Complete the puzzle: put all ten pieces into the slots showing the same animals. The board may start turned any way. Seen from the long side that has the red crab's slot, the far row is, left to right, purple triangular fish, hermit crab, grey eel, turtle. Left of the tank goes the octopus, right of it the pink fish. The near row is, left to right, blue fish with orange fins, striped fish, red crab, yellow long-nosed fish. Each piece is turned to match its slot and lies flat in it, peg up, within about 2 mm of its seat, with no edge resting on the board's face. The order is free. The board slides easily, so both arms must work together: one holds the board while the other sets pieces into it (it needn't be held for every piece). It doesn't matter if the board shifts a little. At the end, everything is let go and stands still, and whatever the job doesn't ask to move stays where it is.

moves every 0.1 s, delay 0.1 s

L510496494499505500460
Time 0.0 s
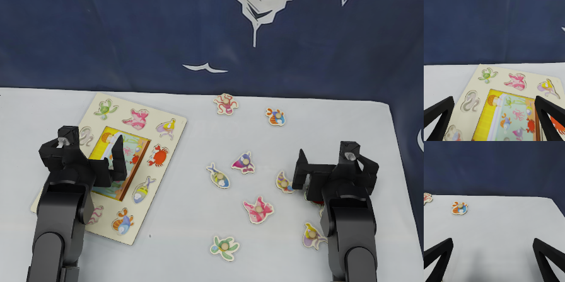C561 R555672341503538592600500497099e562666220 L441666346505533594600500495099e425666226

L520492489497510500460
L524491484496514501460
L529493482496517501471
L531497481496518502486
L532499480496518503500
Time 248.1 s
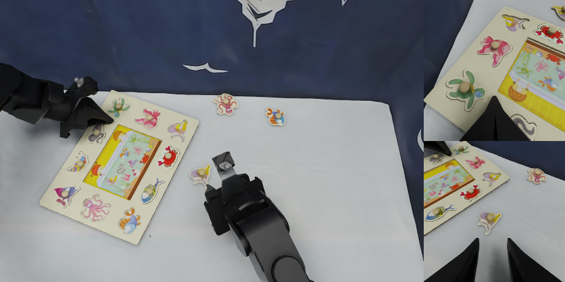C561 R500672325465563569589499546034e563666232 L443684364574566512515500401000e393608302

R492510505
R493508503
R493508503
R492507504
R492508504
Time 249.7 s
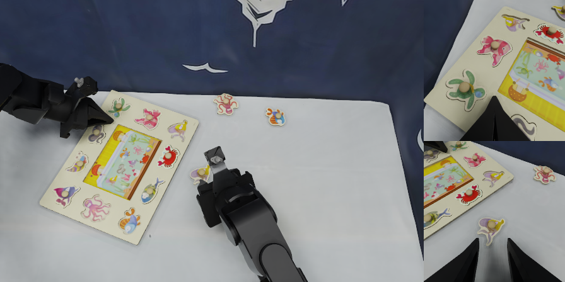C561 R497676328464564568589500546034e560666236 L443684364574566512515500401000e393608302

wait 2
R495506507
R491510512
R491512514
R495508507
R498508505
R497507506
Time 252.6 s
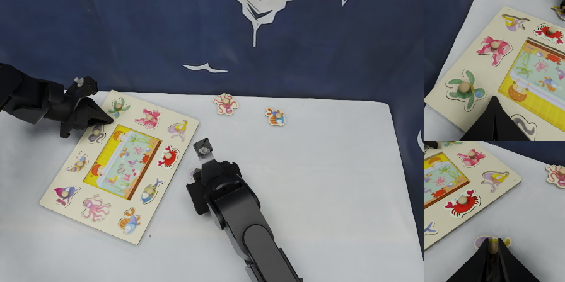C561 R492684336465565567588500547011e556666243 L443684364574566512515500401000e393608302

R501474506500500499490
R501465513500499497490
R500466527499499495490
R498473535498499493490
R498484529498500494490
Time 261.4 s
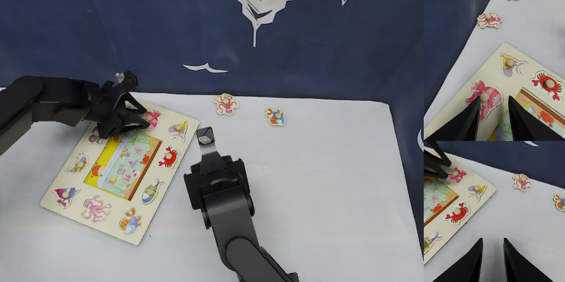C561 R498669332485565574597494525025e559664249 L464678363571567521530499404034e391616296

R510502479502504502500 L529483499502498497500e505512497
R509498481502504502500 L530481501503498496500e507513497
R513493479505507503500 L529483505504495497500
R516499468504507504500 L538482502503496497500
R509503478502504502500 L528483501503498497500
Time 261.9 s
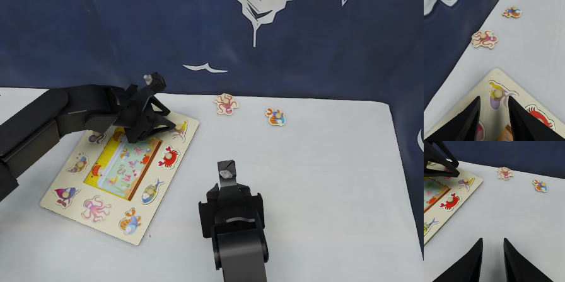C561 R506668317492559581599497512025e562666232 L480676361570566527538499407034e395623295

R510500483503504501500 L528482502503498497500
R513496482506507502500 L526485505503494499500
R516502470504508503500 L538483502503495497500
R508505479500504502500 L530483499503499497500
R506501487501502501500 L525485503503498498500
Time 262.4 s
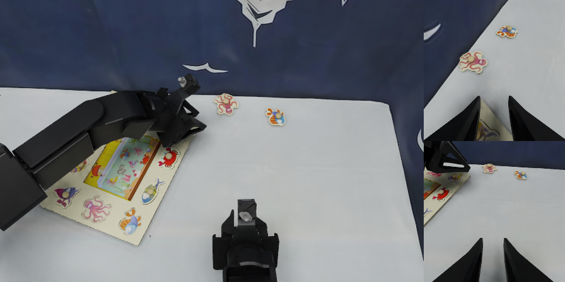C561 R512670306499554584600499502025e563665216 L496673358571564531542498409034e403629295

R508496491504504501500 L523487509503493499500
R510501483502504501500e501495474 L536486504502494497500
R504504488 L529485499502499497500
R503502496 L523487504503498498500e517509502
R502497504 L516492510503494500500e518509501
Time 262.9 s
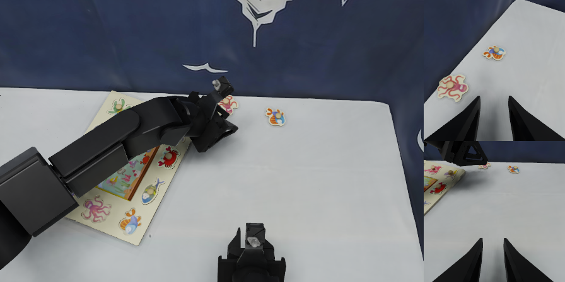C561 R514669301502551586600500498025e563663208 L508671358567563538549500413034e412634296

R502498504 L525492507501495497500
R502498504 L522492506502497499500
R502498504 L507495510502496500500
R501498503 L503498510
R500498503 L502501511
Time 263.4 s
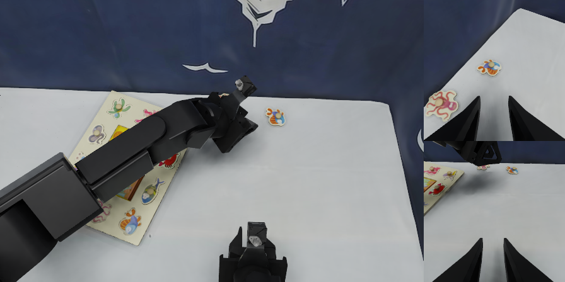C561 R515669301502551586600500497025e564663208 L517670358567561541553499415034e419637297

L504500510
L503498511
L502497511
L503497511
L503497511
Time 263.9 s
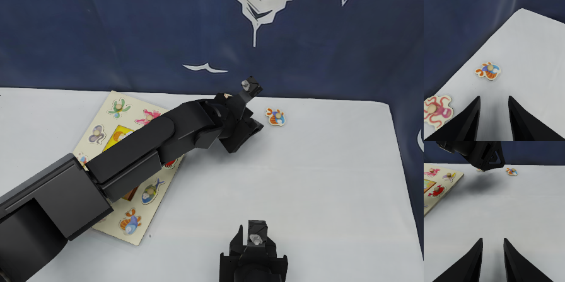C561 R515669302503550587600500497025e564663208 L521672359567561541554498416034e423638297

L501497510
L498495510502498501500
L497494510502498501500
L498494509
L498493509
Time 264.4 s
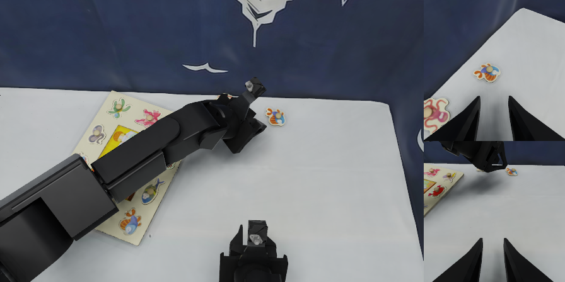C561 R515669302503550587600500497025e564663208 L522673359567561542554497416034e424638297

L497493509
L497493508
L497495506
L498498503
L498500502
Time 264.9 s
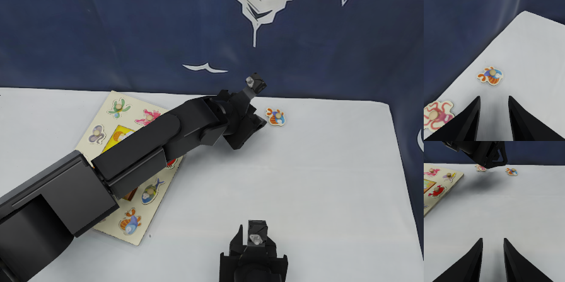C561 R515669302503550587600500497025e564663208 L522672361567561543555499416034e425638298

L498499502
L498500501
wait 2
Le505511491
Le511521482
L503500499497498496500e514525479
L504504496
hold
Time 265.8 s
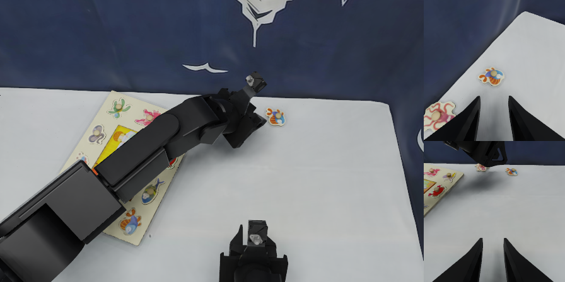C561 R515669302503550587600500497025e564663208 L522672361567561543554499416034e427642294

L495500502
L496500502
L499502499
L502503497
L502502498
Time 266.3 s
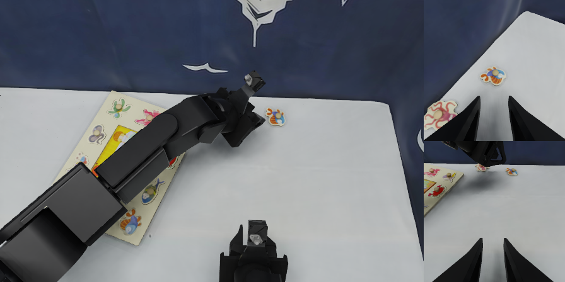C561 R515669302503550587600500497025e564663208 L521672362566561543555499416034e428643293

hold
hold
hold
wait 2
L504504502
L507507505
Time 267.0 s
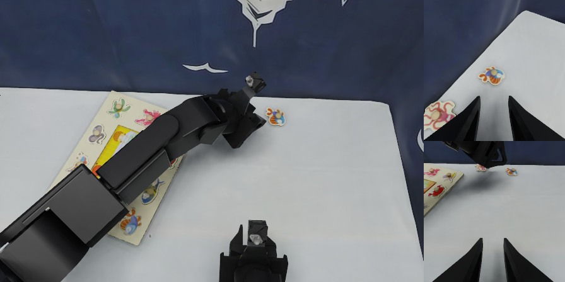C561 R515669302503550587600500497025e564663208 L522672362566561543555499416034e429644293

L508507506
L506505506
L505502506
L506500507
L506499507
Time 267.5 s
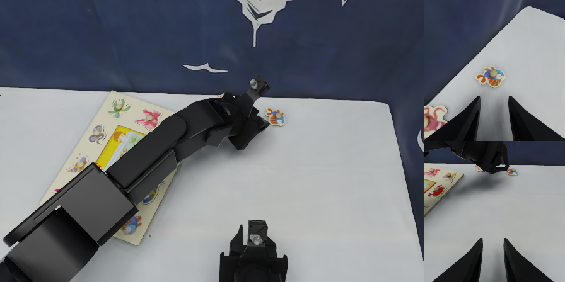C561 R515669302503550587600500497025e564663208 L525677363566562543556497417034e432644293

L506500507
L504499505
L503498503
L503496502
L503496502
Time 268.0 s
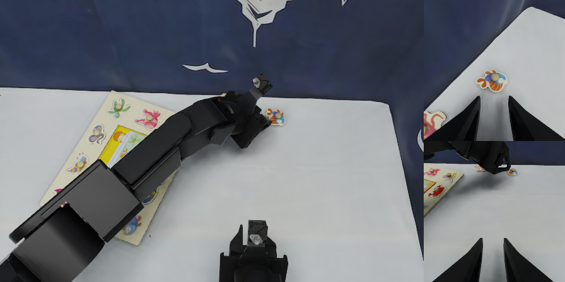C561 R515669302503550587600500497025e564663208 L526678364566562543556497417034e434643294

L503495502
L503495502
L502496502
hold
hold
hold
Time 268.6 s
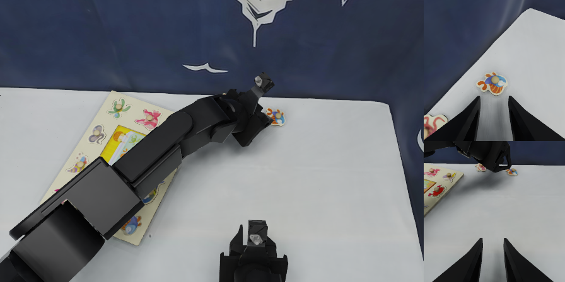C561 R515669302503550587600500497025e564663208 L526677365566561543555499417034e436642296

hold
L508504506
L515507510
L516509511
L508508507
L502511506
L502511505
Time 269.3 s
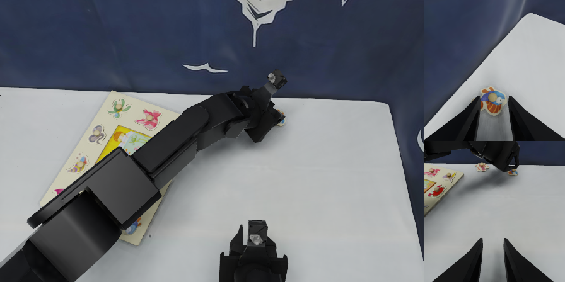C561 R515669302503550587600500497025e564663208 L533679369567560543555499416034e441639299

L505508504
L506505504
L502504504
L501506503
L501508502e502493506
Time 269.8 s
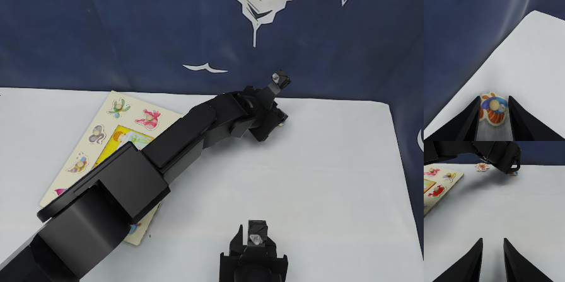C561 R515669302503550587600500497025e564663208 L535681370567561543555499417034e445637300

L502506501e502493506
L499504501
L498504501
L498504500
L499502500
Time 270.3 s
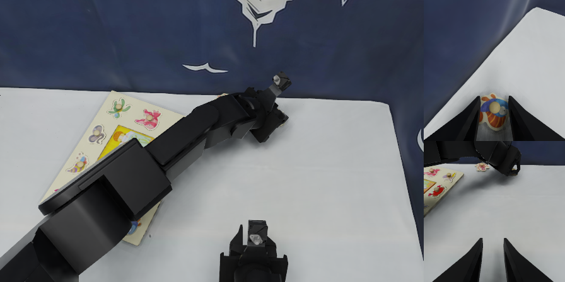C561 R515669302503550587600500497025e564663208 L536683371566561543555499417034e446635302

L500501500500500500466
L500501500500500500465
L500501499500500500481
L500501500500500500488
L500500499500500500488
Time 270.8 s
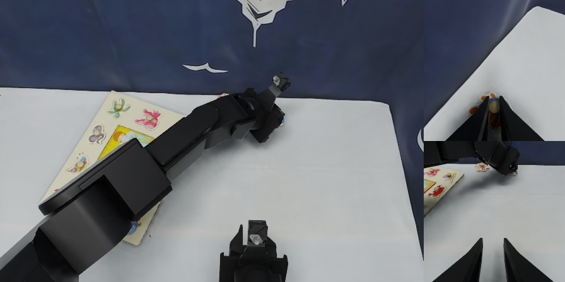C561 R515669302503550587600500497025e564663208 L536684371566561543555499417012e446635302

L500501500500500500488
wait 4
R500500500500500500475 L499493500
R500500500500500500475 L499485500
R500500500500500500489 L488479493500502500490
L476475488501504499490
L472482490501503499490
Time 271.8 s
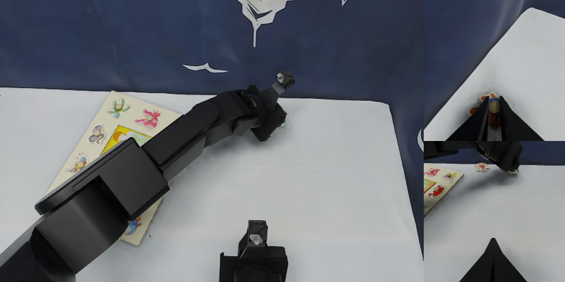C561 R515669302503550587600500497000e564663208 L535679369566563541552501415012e443636302

L472493485500504499490
L473493480499507499490
L467491480500508500490
L472494490501504500490
R497497506500499500500 L474494487500504500490
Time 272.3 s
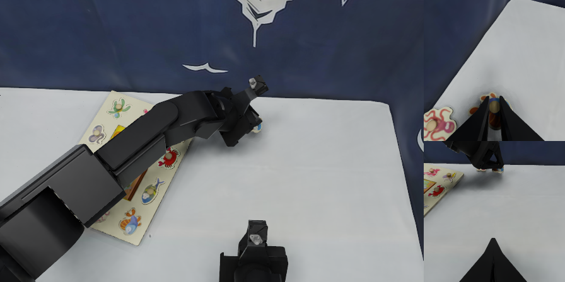C561 R515669302503550587600500497000e564664209 L520676362568565533542502409012e426637299

R494494513499498500500 L474495479499507500490
R493491518500497500500 L465494479500507500490
R495492513 L470498487499503500490
R491498517499497500500 L474497486500503500490
R487502525497494500500 L475494480500506500490
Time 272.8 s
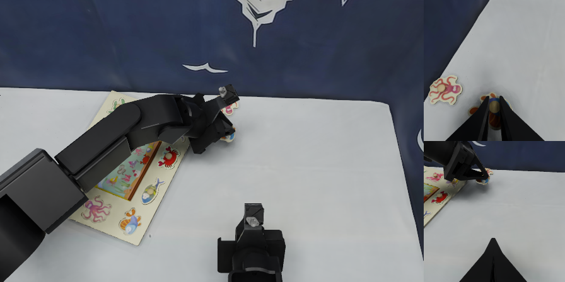C561 R513666307499551586600500501000e563665216 L508675355569567526532503405012e413635295

R486499535498494500500 L466494478500507501490
R492501524499496499500 L470498487500504501490
R489505522498496499500 L474498485500504500490
R486510525496494499500 L474496479500506500490
R485507536497494499500 L466497477500506501490
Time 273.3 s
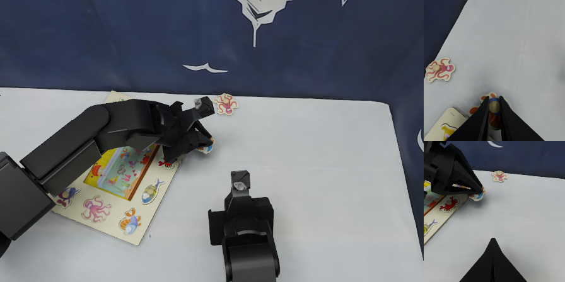C561 R507666320489555583599500513000e563666230 L495674347570569518521503402012e402632292

R491504526498497499500 L473499485500504501490
R490507523498497499500 L476498484500505500490
R485511525496494499500 L475495478500507500490
R486510535497494498500 L465497477500506501490
R492505527498497499500e491498521 L473499484500504501490
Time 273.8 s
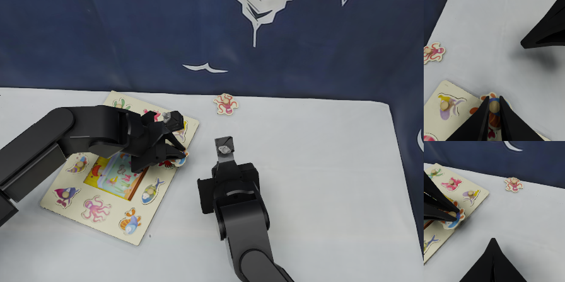C561 R501668334481558579597501523000e562665245 L482672339570571510510505401012e390628287

R491509523497497498500e490498518 L477499483500504501490
R485512525496495499500 L476497478501507500490
R485511534497494498500 L465499476501507502490
R491507525498496499500 L471501484500504503490
R491511522497496498500 L476499484501505502490
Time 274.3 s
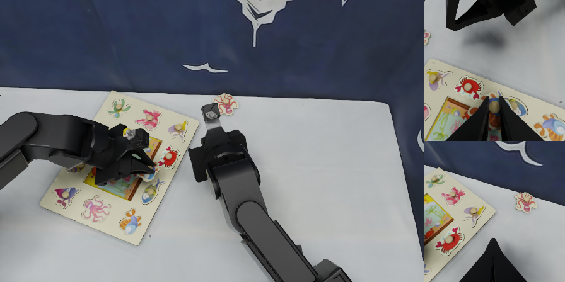C561 R496670350474560575595499533000e559661260 L466673331568573503500505400012e380622280

R486515525496494498500 L476498479501508501490
R485513534496494498500 L466500477501507502490
R490508525497496499500 L472501484501504503490
R492515521496496498500 L478502480500504502490
R489522521496495498500 L480500477502507500490
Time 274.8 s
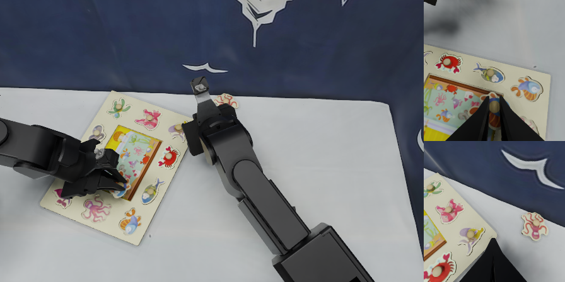C561 R490673361468564570591500542000e557657271 L456674322566575496488505401012e373617275

R490522525496496498500 L476502475501506501490
R492515516497497499500 L482500485
R498517503 L500501491
R500519494 L510503492
R500520491 L511505490
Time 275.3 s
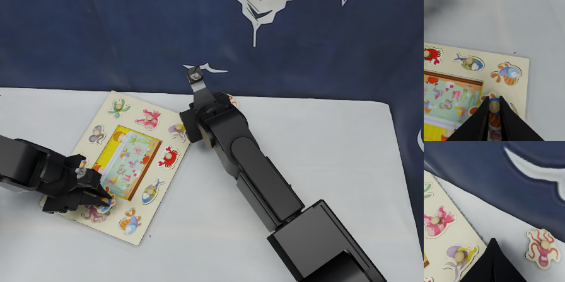C561 R488678370465565568589499546000e556653278 L450676315565576493482506402012e369615271

R501521490497500499500 L513504491
R502520491 L512503492
R502517492 L510502492
R502516492 L508502493
R501514493 L507502493
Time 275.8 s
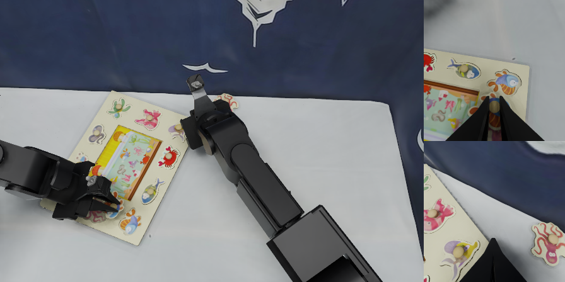C561 R488682368465565567589500546000e555654276 L453678314565576493482507402012e371618270

R500512494 L508503492
R500510495 L509503492
R500510495 L507502492
R500508496 L505500493
R500506497 L503500494
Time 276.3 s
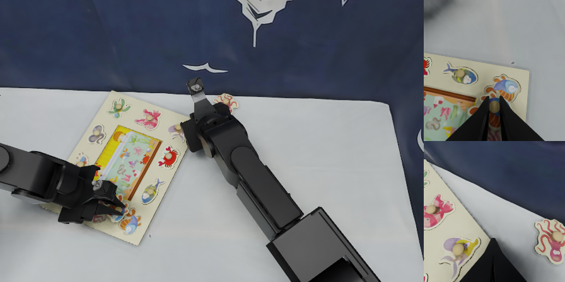C561 R488683367465566567589501546000e555654276 L455679313565576494482507402012e371620270

R500506497 L503500494
R500505497 L503500494
R501506497 L502500494
R501505497 L502500496
R500505497
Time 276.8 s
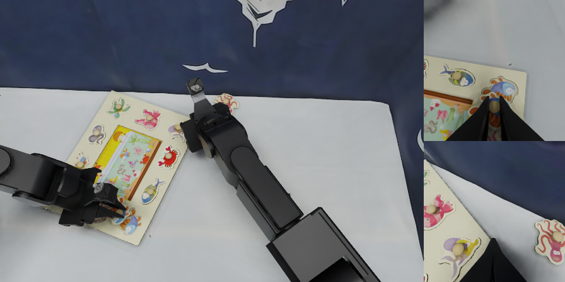C561 R488683367465565567589500546000e555654276 L456680311565575493481507402012e371620270

R500505497
R500505497
R500505497
R500505497
R501505498 L502501499
R501505497 L504502498
R501505498 L506503496
R500505497 L507503496
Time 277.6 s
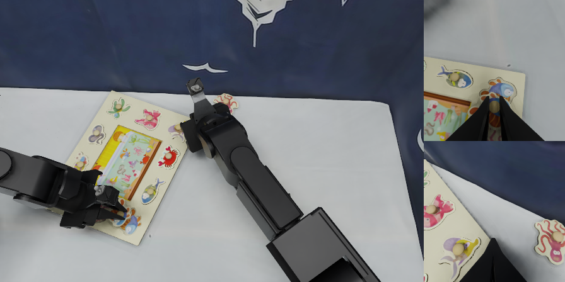C561 R488683367465565567589500546000e555654276 L457680310565575493482507402012e372620269

R500505497 L508504495
R501505498 L506503496
R500505498 L504502496
R500505497 L503501497
R501505498 L502501498
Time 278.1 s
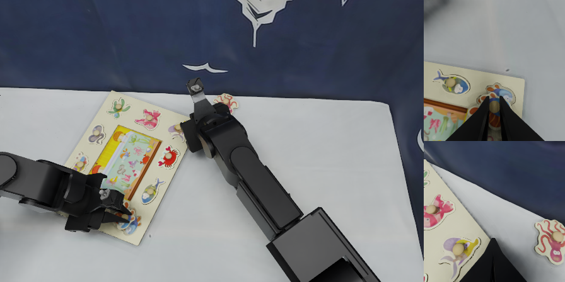C561 R488683367465565567589500546000e555654276 L459681309566575493482507402012e372622269

R501505498 L502501498
R501505498 L502501499
R501505497 L502501499
R501505498 L502501499
R500505497
R500505497
R500505497
R500505498 L502502499
R500505498 L504503498500501500490
R501505498 L505504496
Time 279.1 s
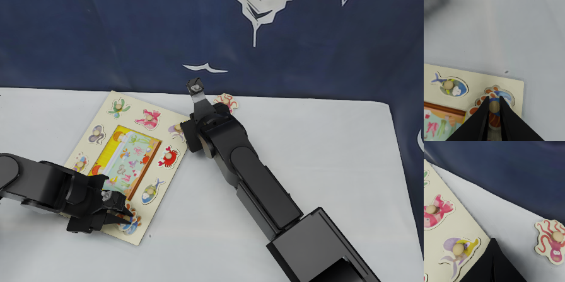C561 R488683367465565567589500546000e555654276 L459681309566575493481507402012e373622269

R501505498 L505504496
R501505498 L504504496
R501505498 L503503496
R501505498 L503502496
R501505497 L503502496
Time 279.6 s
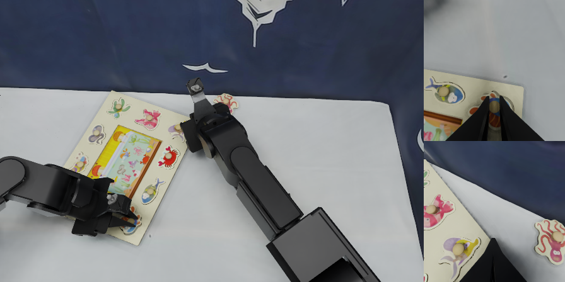C561 R488683367465565567589500546000e555654276 L461683308566575493481507402012e374623269

R500505498 L503502496
R500505497 L502502497
R501505498 L502502497
R501505498 L502502497
R501505498 L502502497
R501505498 L501502497
R501505498 L500502498
